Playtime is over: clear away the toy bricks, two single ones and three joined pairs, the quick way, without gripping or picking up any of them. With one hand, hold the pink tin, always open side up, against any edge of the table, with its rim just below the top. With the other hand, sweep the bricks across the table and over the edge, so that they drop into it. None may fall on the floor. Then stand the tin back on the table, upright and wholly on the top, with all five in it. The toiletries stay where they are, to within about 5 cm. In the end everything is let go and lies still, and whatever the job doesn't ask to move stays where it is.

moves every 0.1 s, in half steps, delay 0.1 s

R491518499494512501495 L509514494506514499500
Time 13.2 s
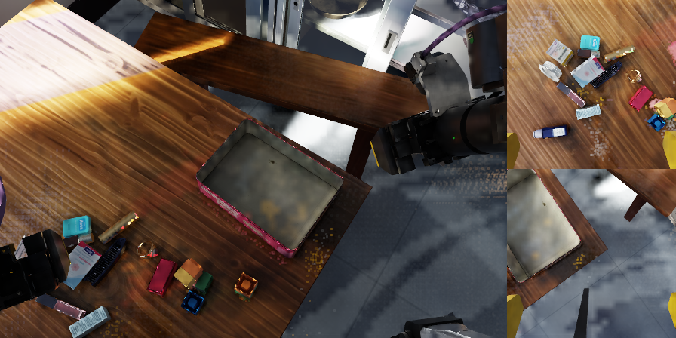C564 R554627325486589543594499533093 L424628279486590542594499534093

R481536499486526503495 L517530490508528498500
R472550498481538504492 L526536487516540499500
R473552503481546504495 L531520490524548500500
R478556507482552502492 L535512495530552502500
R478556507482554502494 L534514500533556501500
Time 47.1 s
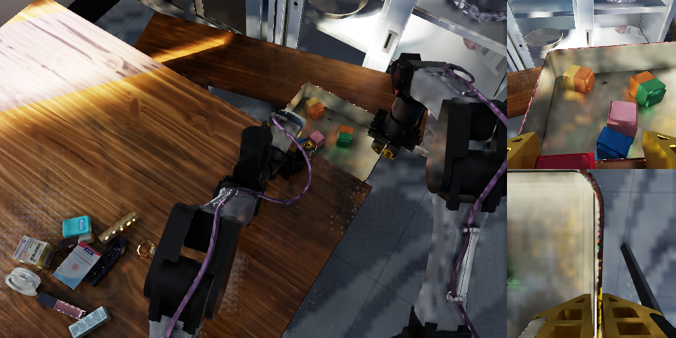C564 R573714365496599490583497444002 L523700371556537574580501440065

L531532561482492505500
L523530548484492506500
L517524539484492506518
L515518535485492504518
L510498531488492504520
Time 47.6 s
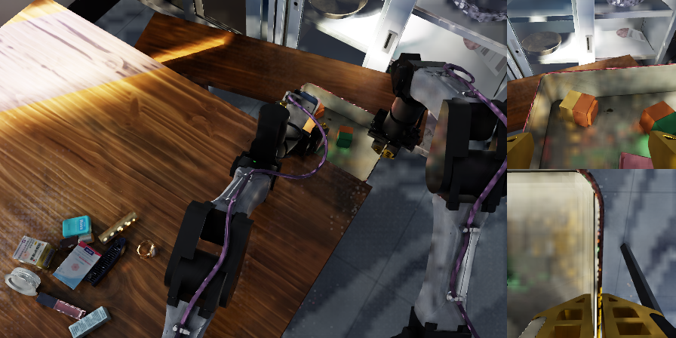C564 R573714365496599490583497444002 L530700383556537574580501440078

L505486521491492503510
L494468501489492502506
L485452490491494503500
L476420471492494502500
L468376458494494501500
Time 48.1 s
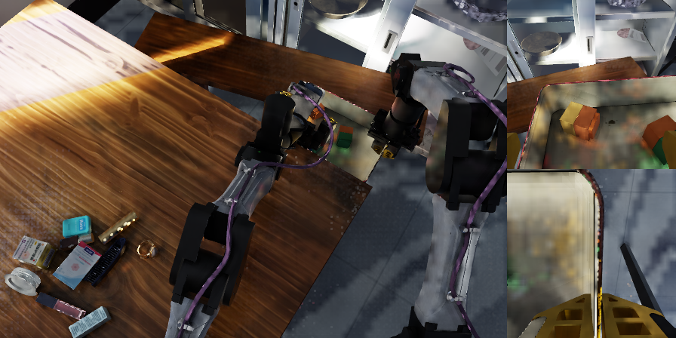C564 R573714365496599490583497444002 L532700385555540573580500440092

L474358475501492498500
L470340477499492504500
L465364463486492512500
L454400434467492523500
L446418416458494529500
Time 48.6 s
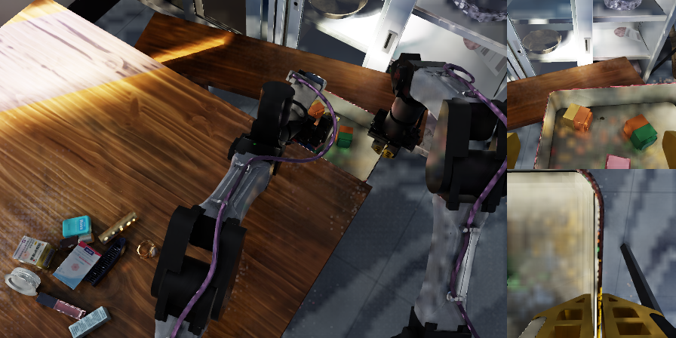C564 R573714365496599490583497444002 L529682378554545571580499440092

L441428403456494532500
L438434393453494536500
L438434389453494536500
L438426386455496537500
L451432412468496529500
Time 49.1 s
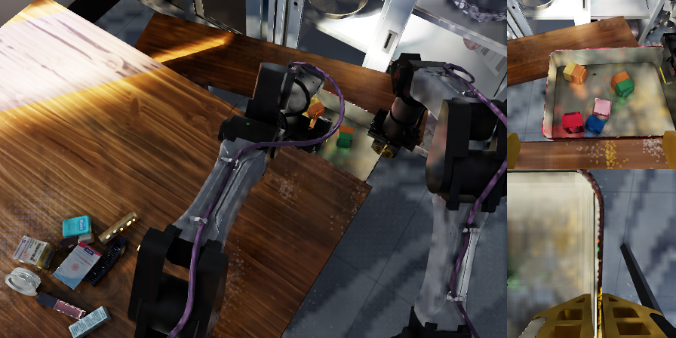C564 R573714365496599490583497444002 L522673364544569557581496441092

L465444434479498520500
L474458453488498514500
L481464465493498510500
L482458473497498508500
L486454478501498506500
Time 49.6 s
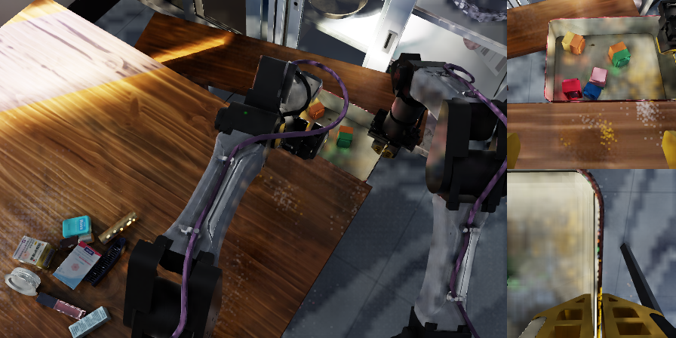C564 R573714365496599490583497444002 L518671357538579549582496442092

L488452482
L492458490
L495476494
hold
L499516497
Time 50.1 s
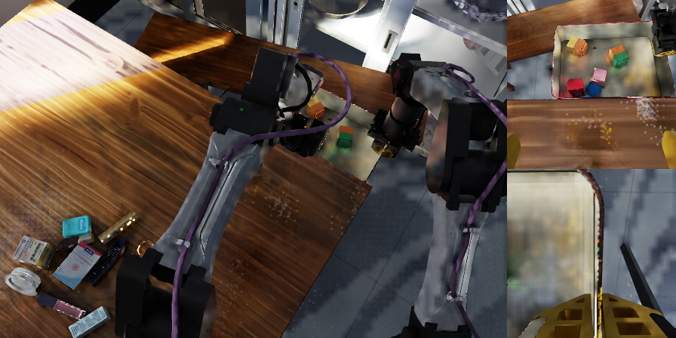C564 R573714365496599490583497444002 L517663355537578551582499442092

L500516500
L500516500
L502514501
L502514501
L502512501
L502514501
L501512503
L501512503
L499512502
L501512503
L499512502
L501512503
L499512502
L499510502
R503488509500500500499 L486508485
R511476520503500499499 L472504471
R514456525504500498499 L456492458
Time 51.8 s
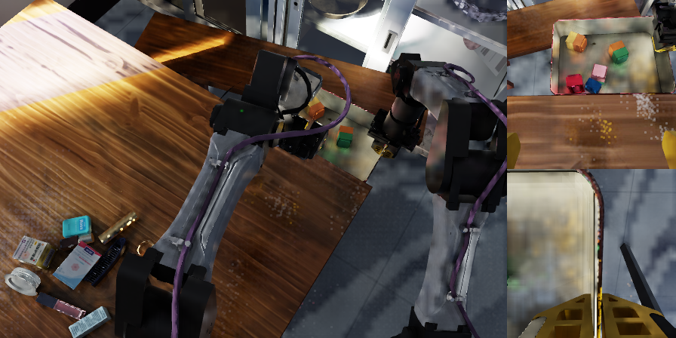C564 R573713365497599489583497444002 L516667353536580547582498442092

R513444531508500498499 L451440459512500496500
R510426534512500496499 L453396470526500491500
R509410536515500496499 L450384480530500489500
R508408537517500497499 L460402487525500488500
R505392535522500496499 L462424481518500491500
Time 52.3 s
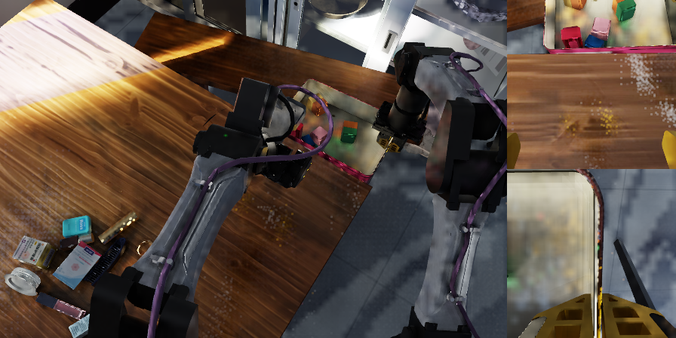C564 R574706365499599486583493445002 L508669342533583545582498443092

R500380534525500495499 L462438471516502491500
R499392536527500497499 L469442474514504490500
R488398524527500497499 L463430472517504490500
R473412511526502498499 L462424471518504488500
R454432492523500499499 L457428463517502490500
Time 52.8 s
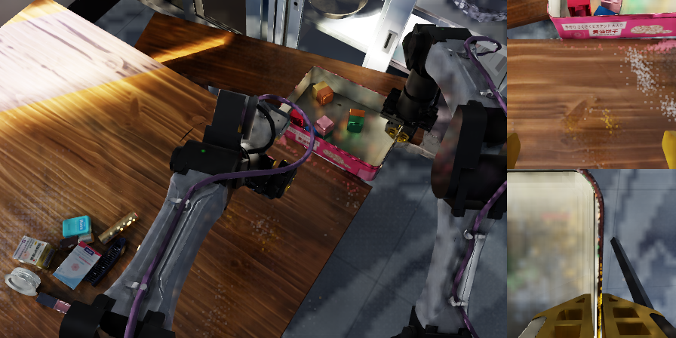C564 R575692363501599486583492444002 L501668336533583545582498443092

R438450484526498498499 L459428464517502490500
R441466501530500499499 L468434473517504490500
R444474514537504499499 L472438473516504491500
R446478528543506501499 L472442473514504490500
R441482525544508499499 L470444469514504490500
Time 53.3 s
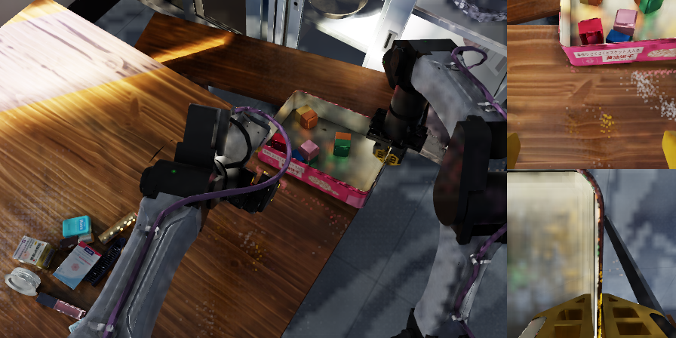C564 R564687345501598478584487448002 L494665329533582547583499444092

R455482544544506499499 L477444477514504490500
R450486543543506501499 L477446477514504490500
R449490538542506500499 L477446474513504492500
R440492524542506500499 L471448465513504492500
R447490534539504500499 L477448474513504492500
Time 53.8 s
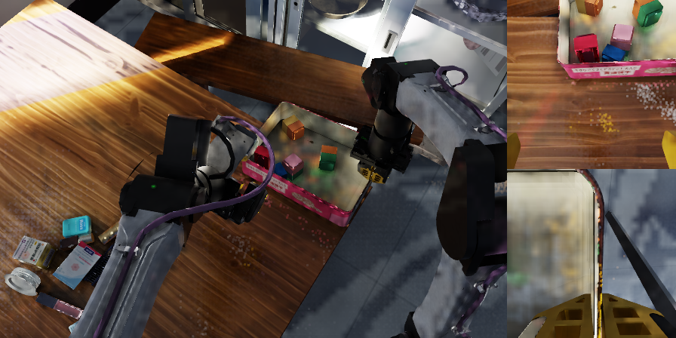C564 R555686336502598481584488447002 L489663325534581548583498444092

R447492531538504502499 L477450470513504492500
R446496526536506501499 L477454467510504492500
R438496513535506502499 L470458459510504492500
R431496505532502503499 L463452452510504492500
R429500504532504503499 L458452444508504491500
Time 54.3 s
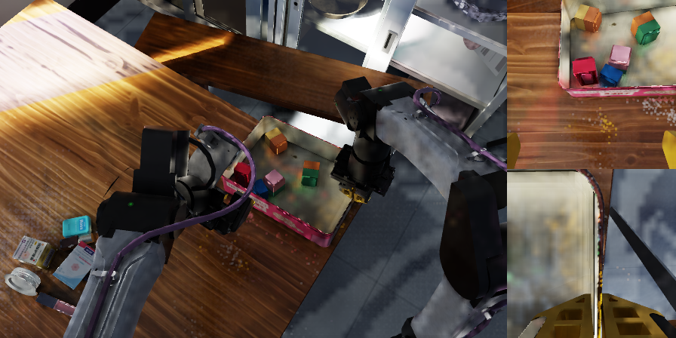C564 R546686326504599484584488447002 L484660320535579550583499444092

R437510517533506506499 L472458453507506493500
R446518526533508506499 L488466465505506493500
R460528540530508506499 L501474474502506494500
R468536546528506505499 L503478478502506494500
R475536551525504505499 L503478478502504494500
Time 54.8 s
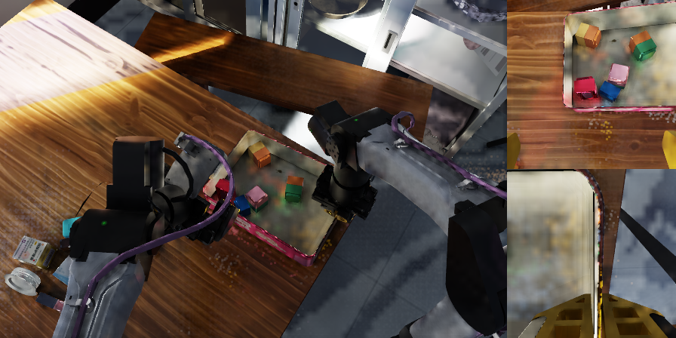C564 R538688318503599487584490446002 L479657317535578552583500444092

R480534550524504504499 L502476480502504494500
R485532546520504502499 L500478483502502494500
R486532544520504499499 L498482489
R489528544518504498499 L501492496
R491524540517504497499
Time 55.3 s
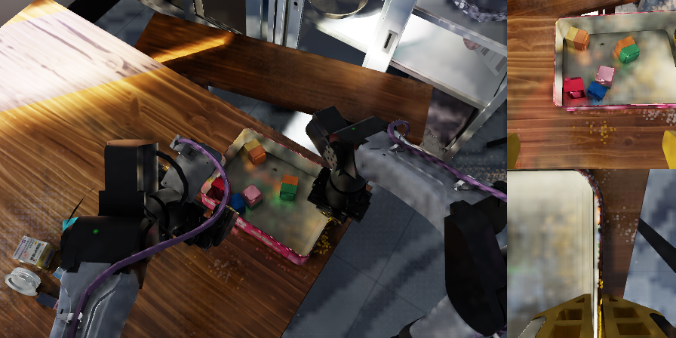C564 R536691319500600491584495446002 L479654314538576552582498443092

R491520540517504497521
R493520539515504496521
R490514542517504497535
R488506552520504499521
R486478556523502502515
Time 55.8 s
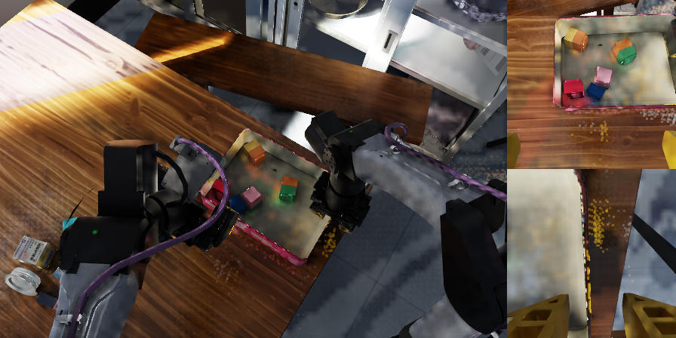C564 R537693317502599488583492445036 L479654314538576552582498442092

R487454557523502502500
R489426558526502501507
R489404561528502502506
R491412555529502503500
R506410543528502502521
